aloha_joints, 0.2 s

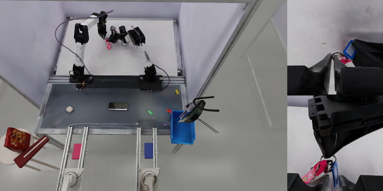R joints 32 134 78 37 -45 -21, 422 94 56, 19 96 -22, 98 -17 11, 18. L joints -22 129 114 -64 -5 -28, 420 139 80, 20 3 -98, 12 -99 0, 3. Camera -867 -251 1406, 45 1 -89, 1 -100 0
[-0.381, 2.255, 1.981, -1.123, -0.087, -0.490, 0.04, 0.561, 2.340, 1.359, 0.639, -0.786, -0.360, 0.20]

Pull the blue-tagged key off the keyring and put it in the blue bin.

[-0.381, 2.251, 1.978, -1.126, -0.085, -0.488, 0.00, 0.564, 2.348, 1.371, 0.634, -0.777, -0.351, 0.00]
